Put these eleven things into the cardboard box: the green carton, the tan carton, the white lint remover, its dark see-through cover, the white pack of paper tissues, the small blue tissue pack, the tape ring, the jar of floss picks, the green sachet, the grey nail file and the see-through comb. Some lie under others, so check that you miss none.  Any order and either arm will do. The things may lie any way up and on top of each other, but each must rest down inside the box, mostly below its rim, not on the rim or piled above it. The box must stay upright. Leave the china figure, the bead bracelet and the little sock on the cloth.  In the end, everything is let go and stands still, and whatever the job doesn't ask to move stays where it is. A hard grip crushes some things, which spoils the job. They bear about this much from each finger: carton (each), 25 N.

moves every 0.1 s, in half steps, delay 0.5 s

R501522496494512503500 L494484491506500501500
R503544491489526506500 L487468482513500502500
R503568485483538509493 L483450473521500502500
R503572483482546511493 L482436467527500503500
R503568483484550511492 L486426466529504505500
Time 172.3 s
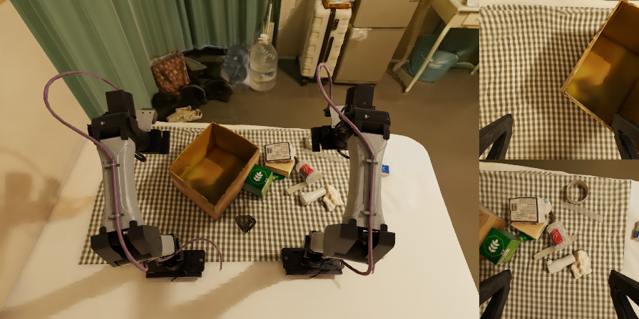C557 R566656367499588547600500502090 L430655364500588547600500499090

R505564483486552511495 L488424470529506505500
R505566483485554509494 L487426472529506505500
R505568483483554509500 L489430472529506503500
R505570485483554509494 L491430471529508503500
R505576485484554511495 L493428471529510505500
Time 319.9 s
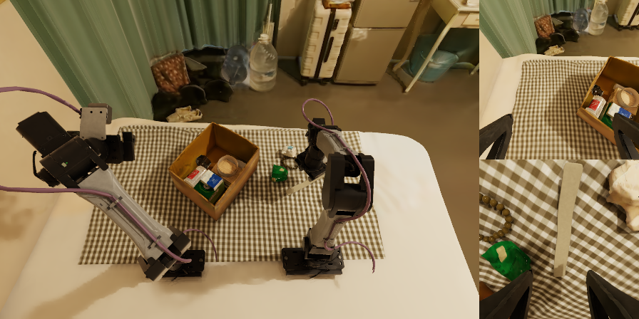C557 R562715369497600502551503414049 L418625347496559581600505502090

hold
hold
hold
R502518502500504500500
R505538505500510500500
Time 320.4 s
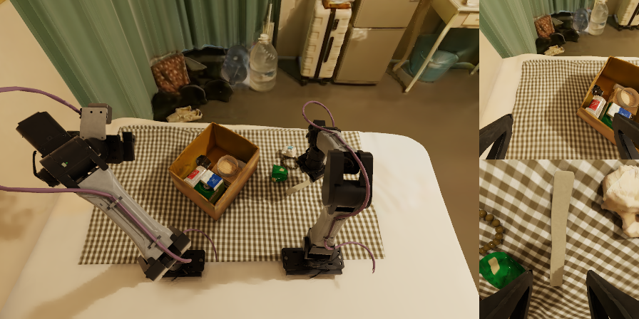C557 R564717369499600500549500413049 L418625347496559581600505502090

R505554505498510500500
R503554508500508500500
R502544512504506501500
R502526514506504501500
R501520514
R500520512
R497522507
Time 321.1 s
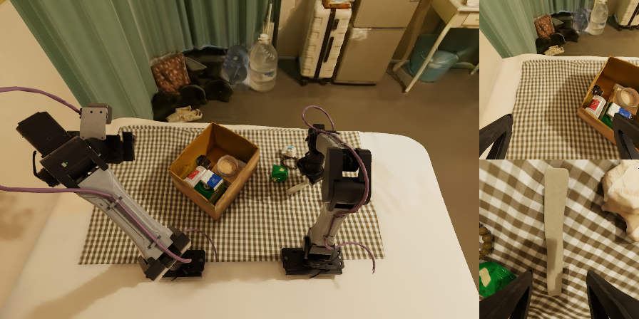C557 R564724368499600497545498411049 L418625347496559581600505502090

R497522505
R497520505
R497520505
R497520505
R496514503
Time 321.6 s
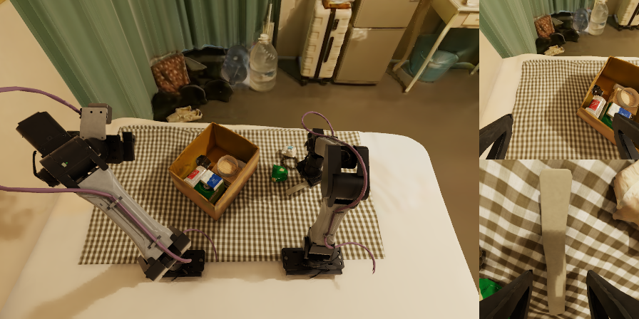C557 R565729369499600499544499410049 L418625347496559581600505502090

R497508505
R497502505
R496502503
R498502502500500500495
R498502500500498500495
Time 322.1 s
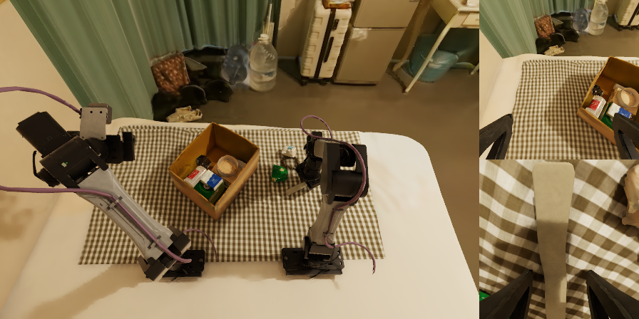C557 R565733369499600499543500410049 L418625347496559581600505502090

R498502500500500500494
R498502500500500500494
R498500500498500500494
R500500500498500500494
R500500500500500500494
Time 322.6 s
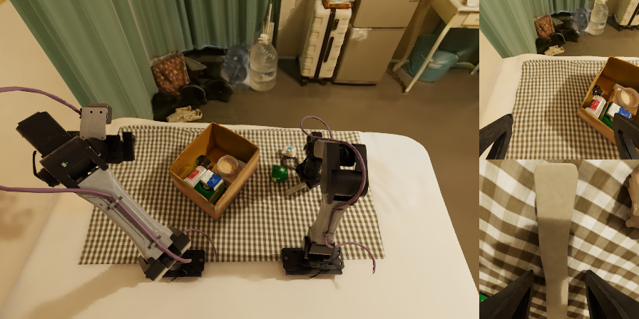C557 R565733369499600500543500410044 L418625347496559581600505502090

R500496500500500500494
R500498500500500500494
R500498500500500500494
R500498500500500500494
R500498500500500500494
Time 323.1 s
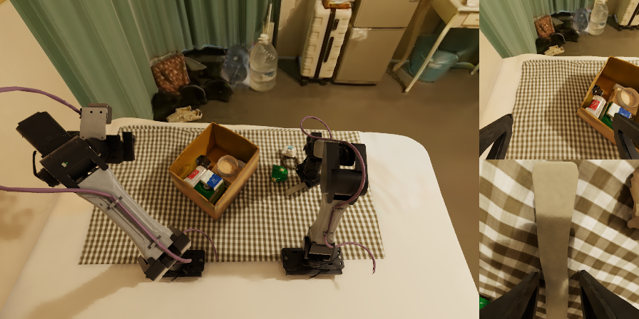C557 R565734369499600499543500410034 L418625347496559581600505502090

R500498500500500500494
R500498500500500500494
R500498500500500500494
R500498500500500500494
R500498500500500500495
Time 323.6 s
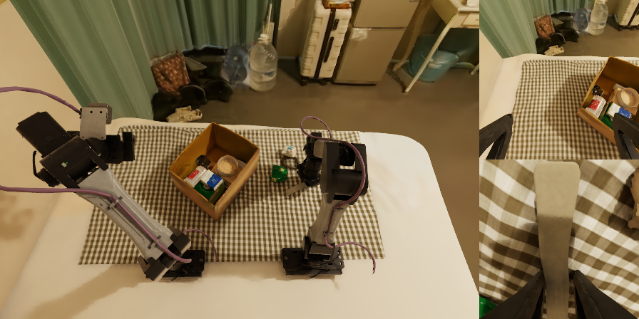C557 R565734369499600499543500410023 L418625347496559581600505502090

R500498502500500500495
R500498502500500500507
hold
hold
hold
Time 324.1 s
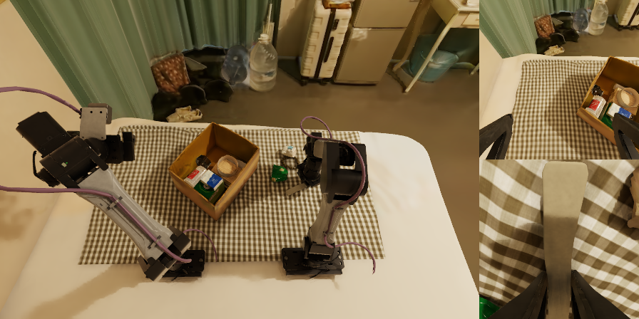C557 R565734369499600499543499410020 L418625347496559581600505502090

R501498504
R501498504
hold
hold
hold
R500486500
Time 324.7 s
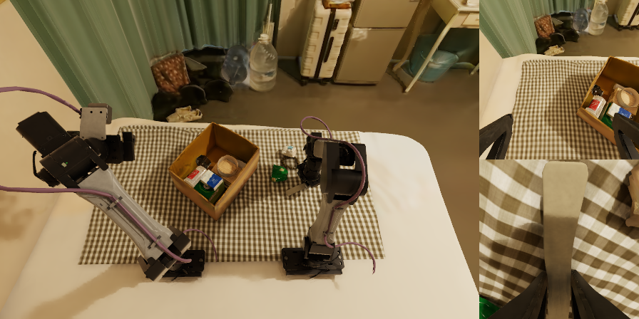C557 R565734369499600499543499410020 L418625347496559581600505502090

R500472500
R500442500
R500414500
R486384501504498501500
R473368495
R451388486500492502500
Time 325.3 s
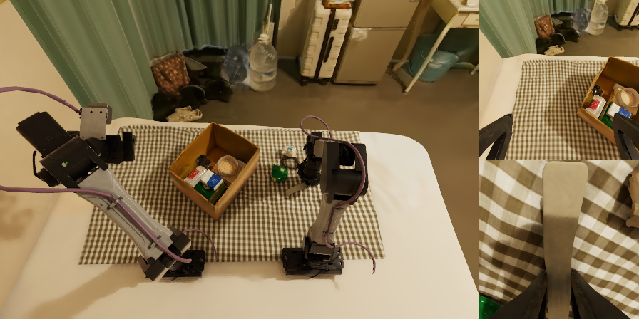C557 R565733369499600498543499410020 L418625347496559581600505502090

R435412479496488503500
R426438473494488503500
R423448477494490503500
R422446484498490502500
R421442490503490504500
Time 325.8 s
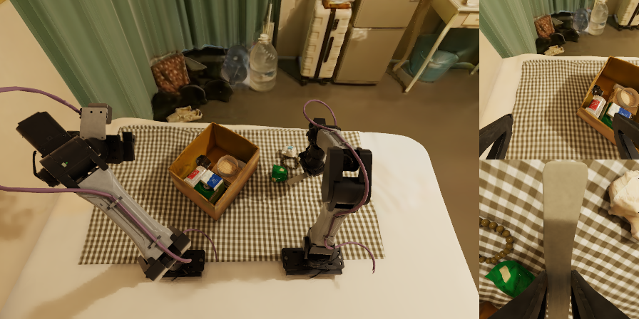C557 R562713373500600504545503411020 L418625347496559581600505502090

R423442491503492504500
R425444491503492504500
R425446491503492504500
R423450491501492504500
R423456489498492502500
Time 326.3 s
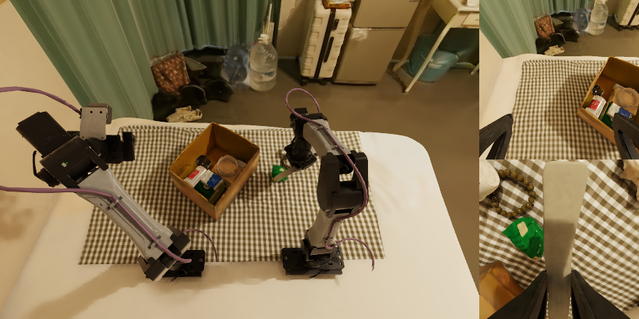C557 R547703372499600501554501416020 L418625347496559581600505502090

R423462491498490502500
R423468489496490501500
R423472489496490501500
R421474492496490501500
R421478492498490500500
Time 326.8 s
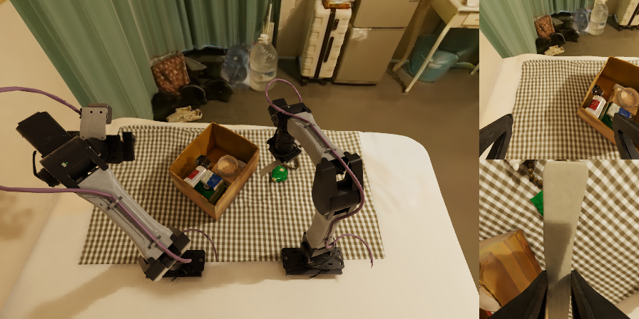C557 R529690373497600506562507422020 L418625347496559581600505502090

R419482492498490502500
R417488493500490502500
R416494495501490504500
R414500495501490504500
R414506497501488504500
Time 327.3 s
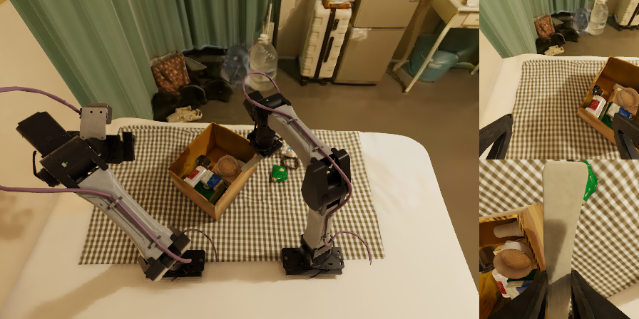C557 R514684373495600507568509427020 L418625347496559581600505502090

R413510499503486506500
R416524499500486502500
R418536498498486498500
R441560500491490494500
R467580500485492486500
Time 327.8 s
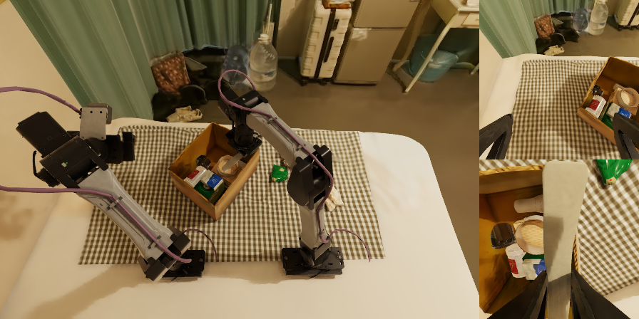C557 R495681373492599509575512434020 L418625347496559581600505502090

R491586497485494486500
R497578496490494490500
R499566496493494493500
R496548501495494497500
R491542504
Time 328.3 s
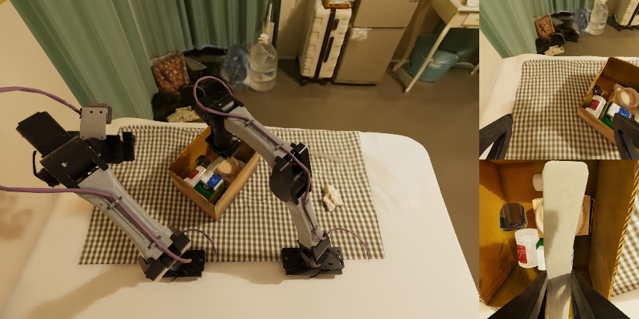C557 R483689373493600506580509440020 L418625347496559581600505502090

R492544503
R496548501
R496544501
R494538501498496498500
R494534501
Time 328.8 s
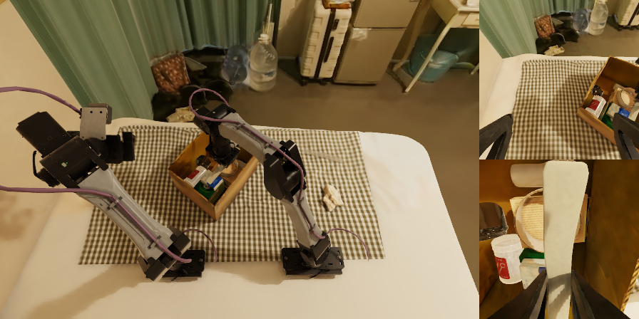C557 R484698372498600501580502440020 L418625347496559581600505502090

R496536501
R498540498498496498500
R498536498498496498514
R496528499498496498510
R496522501498496498505
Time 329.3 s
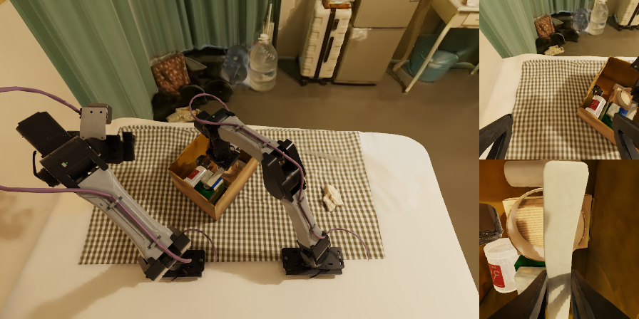C557 R484703372499600500580501440020 L418625347496559581600505502090

R498522498498496498500
R498520498
R498518498
R500518498
R499514496
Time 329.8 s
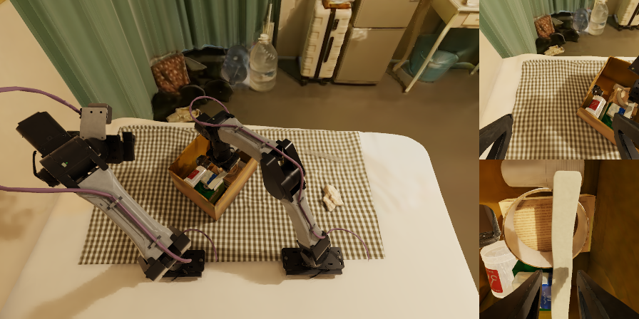C557 R484705372499600500580501440030 L418625347496559581600505502090

R500508498
hold
hold
R500468498502494502500
R500440498505490503500
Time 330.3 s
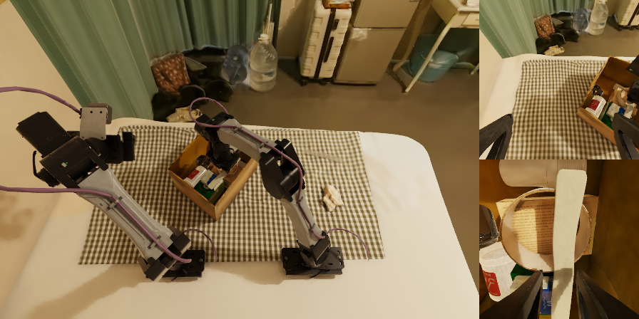C557 R484707372500600499581500441030 L418625347496559581600505502090

R504398501510478510500
R511366504517468515500
R536372506517460513500
R559382510514456510500
R580410518509454504500
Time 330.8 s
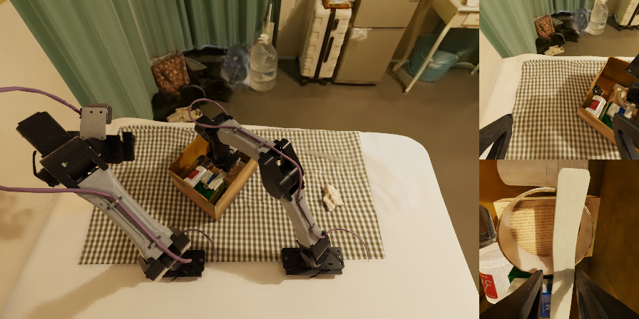C557 R484707373500600499582500443030 L418625347496559581600505502090

R590436524506452501500
R589456523504450499505
R589464519502450498505
R588466515502450498505
R586468515502452500500
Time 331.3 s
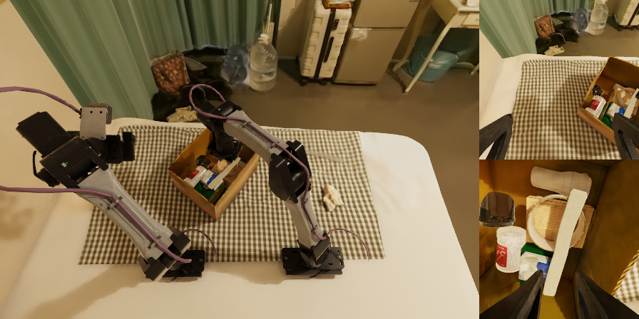C557 R491691377495600505594507465030 L418625347496559581600505502090

R588470513504452499500
R586470515504452499500
R584472515504450499500
R584476517506450499500
R586484515506450499506
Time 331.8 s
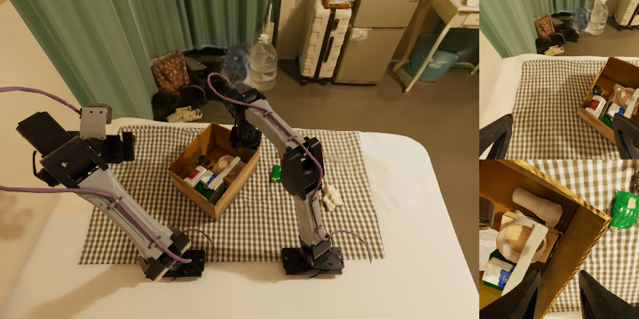C557 R506690383497600503599503488036 L418625347496559581600505502090

R584486517506450499506
R582488524509452503500
R578492529511452502500
R578500527509452503500
R576504527509452503500
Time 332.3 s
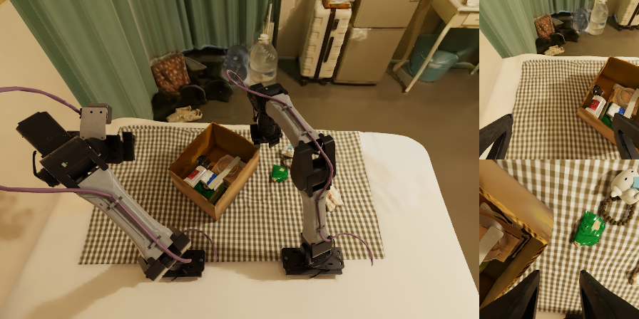C557 R523691388500600499599501515038 L418625347496559581600505502090

R574510529509452503500
R572516530507452503500
R572524530507452503500
R570532530504452501500
R572540530502454500505
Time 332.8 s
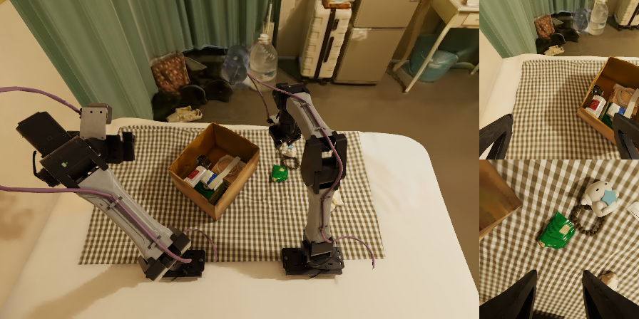C557 R542695393500600498591501542041 L418625347496559581600505502090

R572540530502454500505
R572538530502454502500
R574534529502454502500
R575534531502454500500
R575530535504454499500
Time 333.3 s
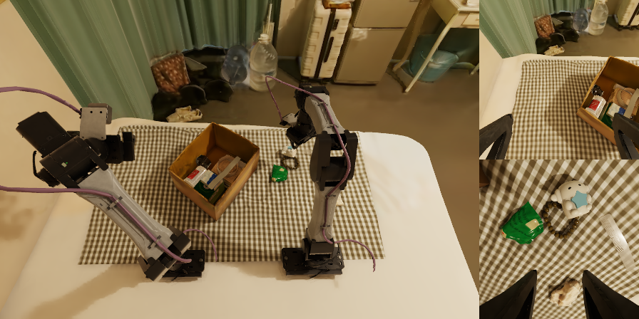C557 R555700398500600500579501562043 L418625347496559581600505502090

R572522538506456499500
R563514533506460501500
R552508529506466501500
R532500521506476501500
R528500517506480499500
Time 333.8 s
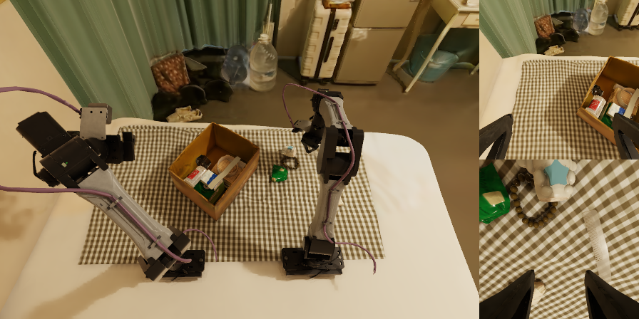C557 R570711401500600496561503580046 L418625347496559581600505502090

R525498516504484499500
R528500517504486499500
R525502516504490501500
R526500511502492502500
R524498512504492501500
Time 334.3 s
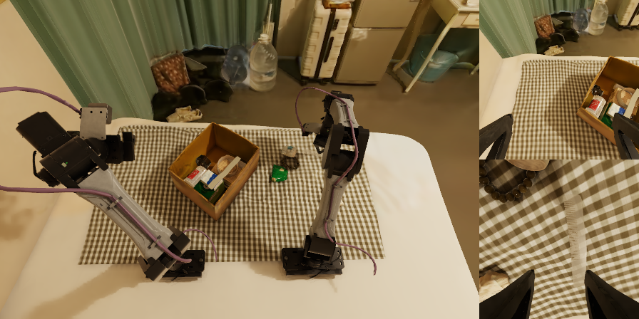C557 R579715405500600497545503589046 L418625347496559581600505502090

R521496515504492499500
R520496511502492500500
R516496511502494500500
R511494506
R509492503
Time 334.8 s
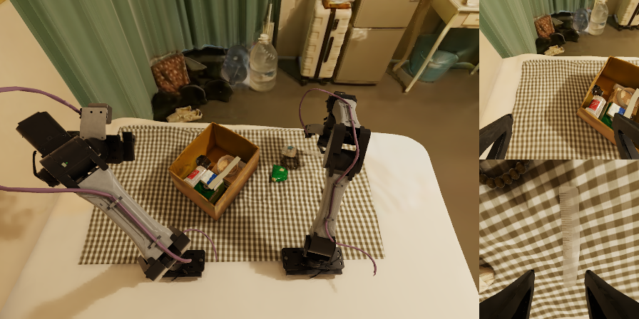C557 R583717406501600497538502593046 L418625347496559581600505502090

R507490503
R507490503
R507490503
R504492501
R502496498
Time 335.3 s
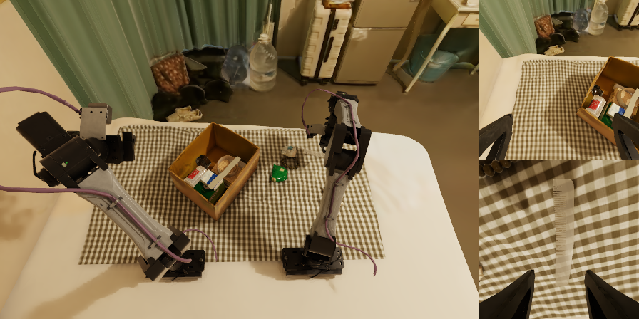C557 R584718407501600498534502594046 L418625347496559581600505502090

R497498494
R497500496
hold
hold
hold
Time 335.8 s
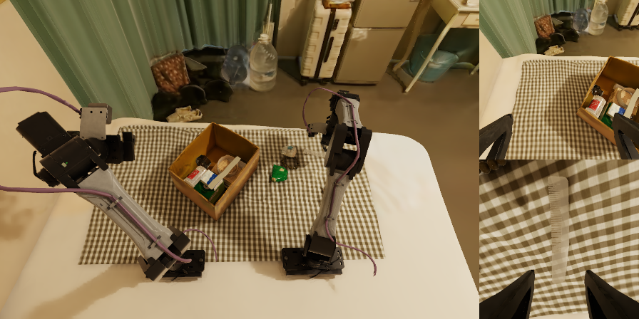C557 R585717408502600499534500594046 L418625347496559581600505502090

hold
R498520502
R500542502
R500560502
R500570502
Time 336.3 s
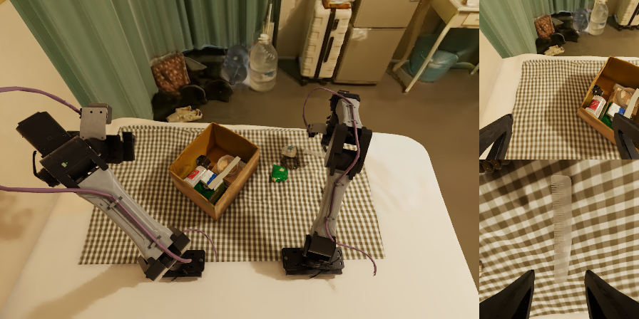C557 R585717408502600498534501594046 L418625347496559581600505502090

R501564506
R501542508
R501532508506498501500
R501528508
R501530504
R498530502
R498532500
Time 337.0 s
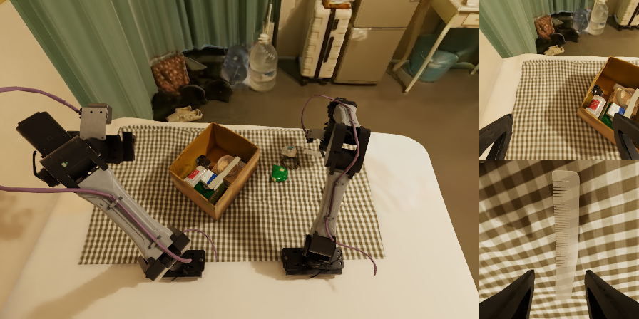C557 R585727407501600496534503594046 L418625347496559581600505502090

R498532500
R498532500
R498526500
R498520498
R498514498
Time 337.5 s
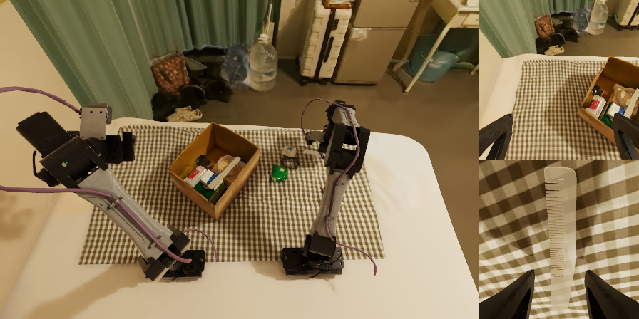C557 R585730408501600498534501594046 L418625347496559581600505502090

R498512498
R497512496
R497512496500500502495
R497510496500500502495
R498506498500500500494
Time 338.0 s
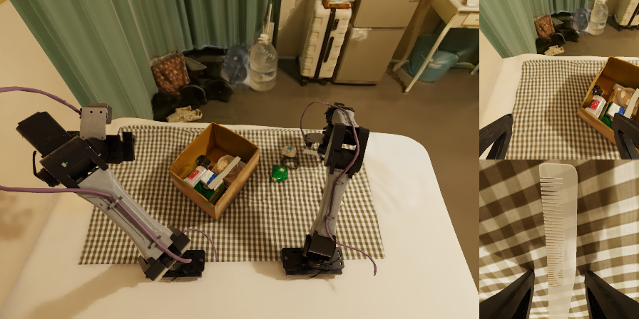C557 R586733408501600498534501594046 L418625347496559581600505502090

R497506494498500500494
R497506494498500500494
R496506491496500501494
R494506489496500501494
R494506489494500501494
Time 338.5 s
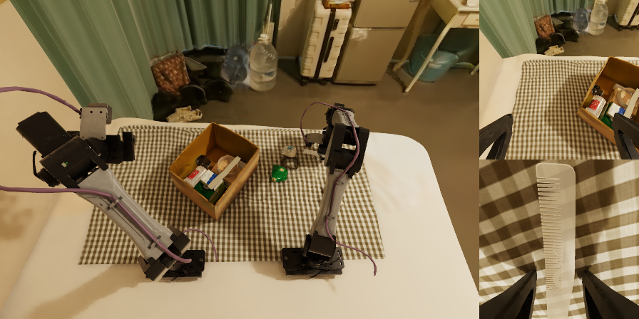C557 R586733409501600500534500594040 L418625347496559581600505502090

R495506485494500501494
R495506485492500501494
R495506483492500501494
R495506483492500501495
R497506482492500501495
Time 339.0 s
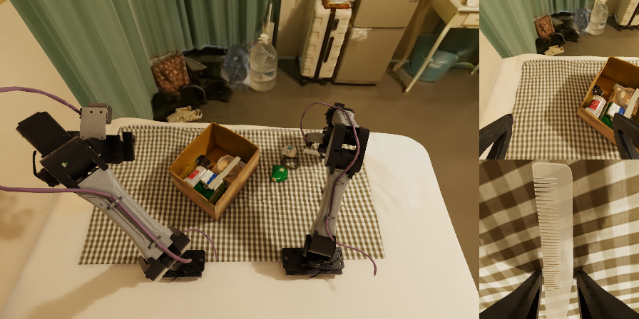C557 R586733410501600502534498594029 L418625347496559581600505502090

R497506482492500501507
R497506482492500501500
R495506483492500501500
R495506483492500501500
R495506483492500501500
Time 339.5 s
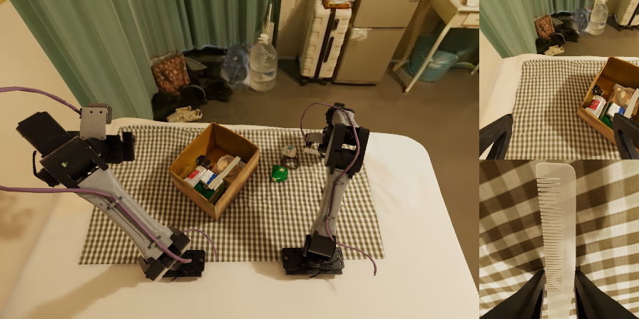C557 R586733410502600502534498594026 L418625347496559581600505502090

R497506482492500501500
R497506482492500501500
R497506482492500501500
R497492482492500501500
R497478482492500501500
R497446482492500501500
R499416492
R491378508506502499500
R483350517512504498500
R461356509514516498500
R442364502516528497500
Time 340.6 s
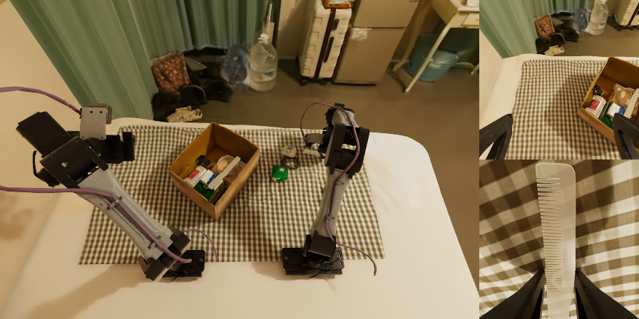C557 R585734406500600496534503594027 L418625347496559581600505502090

R424382497516536499500
R420402496516542501500
R421418492514544501500
R422424494514546501500
R422422496516546501500
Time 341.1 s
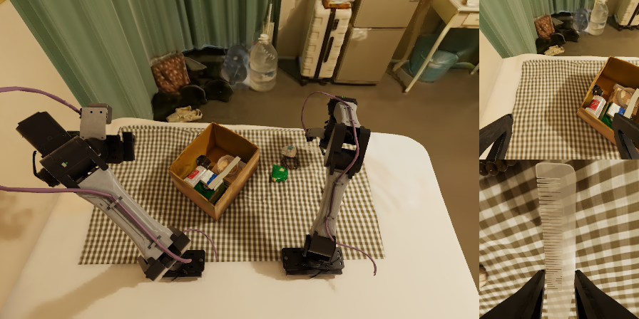C557 R579717405499600494539506592027 L418625347496559581600505502090

R420418498518546501500
R420416498521548502500
R422416498521548502500
R422418496519548503500
R422420496519548503500
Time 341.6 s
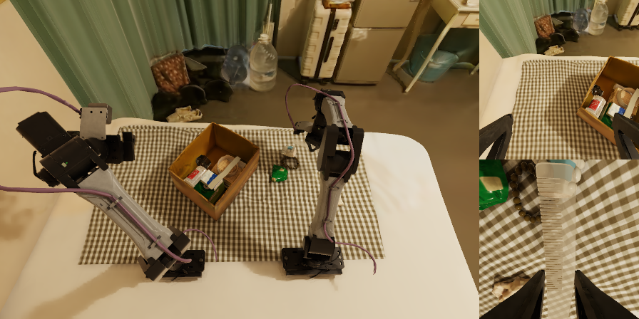C557 R566709401498600494556506582027 L418625347496559581600505502090

R420422496519548503500
R420420496519548505500
R422418496521548504500
R422416498521548504500
R421414500523548506500
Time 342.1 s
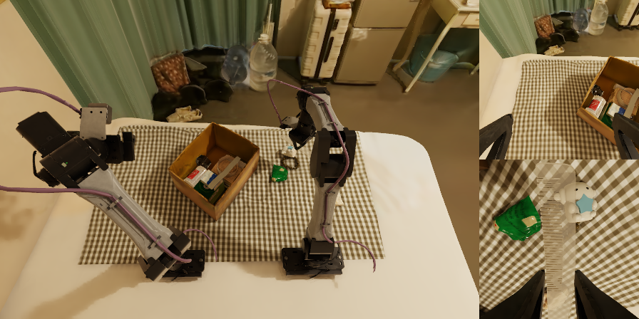C557 R550701397497600497574504567027 L418625347496559581600505502090

R419412502525548506500
R417414501527550505500
R417416501527550505500
R417422501526550508500
R419424502524550512500
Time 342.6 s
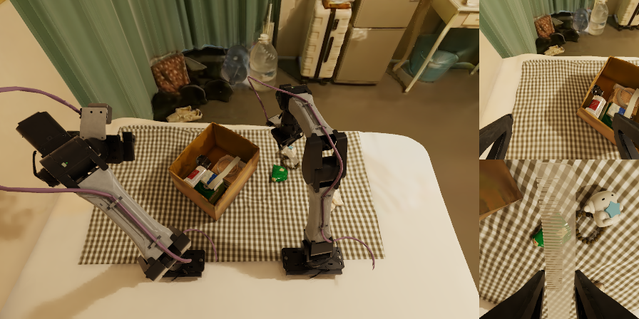C557 R535696393498600497588504548027 L418625347496559581600505502090

R419430502523550514500
R417436503521550515500
R413444501519550517500
R409452502517550517500
R409464502515550518500
